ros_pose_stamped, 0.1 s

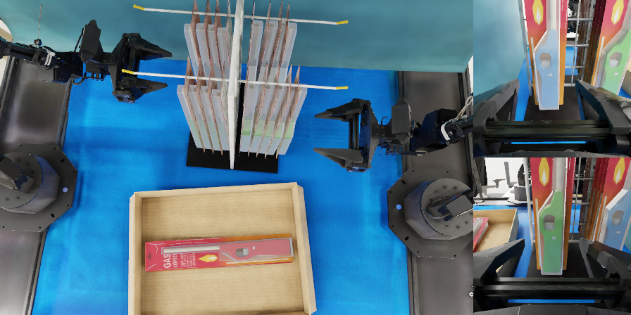R 136 -184 151, 3 100 1, 100 -3 0, 70. L 263 166 151, -2 -100 4, -100 2 0, 70. Camera -141 -16 916, 27 1 -96, 6 -100 1
right_pose: {position: {x: 0.1359, y: -0.1842, z: 0.1506}, orientation: {x: -0.505, y: -0.490, z: -0.509, w: 0.496}}
right_gripper: {position: 0.0696}
left_pose: {position: {x: 0.2631, y: 0.1660, z: 0.1512}, orientation: {x: 0.484, y: -0.495, z: 0.507, w: 0.513}}
left_gripper: {position: 0.0698}

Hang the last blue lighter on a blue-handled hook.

finished: true
